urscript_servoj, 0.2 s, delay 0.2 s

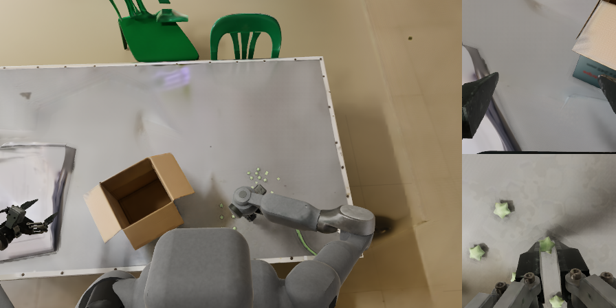R joints -16 51 -56 101 141 24 74, 335 -118 21, 6 -5 -100, -70 -71 -1, 15. L joints 102 -45 -87 -86 -24 10 74, 305 582 274, 71 -38 -59, -49 -87 -3, 88. Camera -1 -36 1453, 39 -1 -92, 0 -100 1
servoj([-0.2814, 0.8941, -0.9776, 1.7701, 2.4600, 0.4182, 1.2835]) # right
rq_move(212) # right
servoj([1.7831, -0.7821, -1.5246, -1.5067, -0.4265, 0.1792, 1.2847]) # left
rq_move(0) # left

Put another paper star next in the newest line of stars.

servoj([-0.2830, 0.8996, -0.9883, 1.7520, 2.4586, 0.4180, 1.2684]) # right
rq_move(216) # right
